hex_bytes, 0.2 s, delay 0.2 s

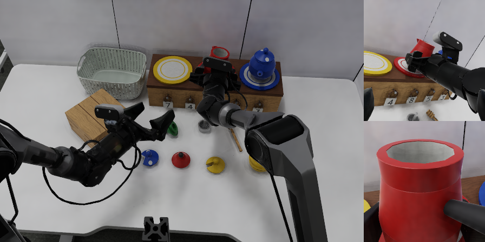R 100 745 765, 12 27 96, 98 11 -15, 70. L -68 678 550, 62 6 78, 74 -39 -55, 99. Camera 891, 0 79 61, 100 0 0

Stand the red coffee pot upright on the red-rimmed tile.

8037F37F580F7F27F7B66800800800800800800000
